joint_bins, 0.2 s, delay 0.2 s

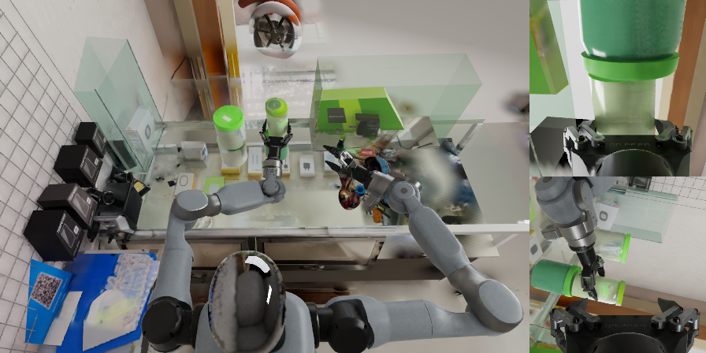R joints -111 -6 71 107 -14 27 7, 549 -231 289, 66 75 -9, -10 20 98, 101. L joints 168 84 -97 -62 105 35 64, 785 -77 211, 95 -10 30, 11 99 -1, 87. Camera -126 -41 1196, 54 2 -84, -1 -100 -2

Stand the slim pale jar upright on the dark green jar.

128 128 128 128 128 128 128 255 128 128 128 128 128 128 128 161
